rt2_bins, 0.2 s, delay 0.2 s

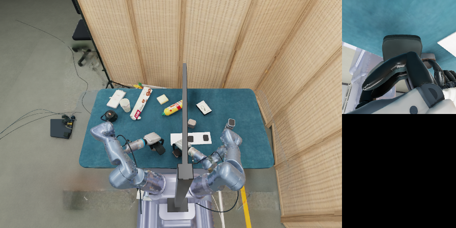R 266 -1 32, -41 52 -75, 78 62 0, 50, tips -24 94 114, -40 136 132, -35 80 77, -48 80 63, -63 77 56. L 283 133 81, -43 -40 -81, 68 -73 0, 46, tips 14 95 111, 33 136 133, 34 76 83, 44 79 65, 61 78 58. Camera -173 17 1266, 52 3 -85, 4 -100 -1

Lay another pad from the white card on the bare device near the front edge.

0 128 128 127 128 128 128 175 128 128 128 128 128 128 128 128 128 128 128 128 128 128 128 128 128 128 128 128 128 182 128 128 128 128 128 128 128 128 128 128 128 128 128 128 128
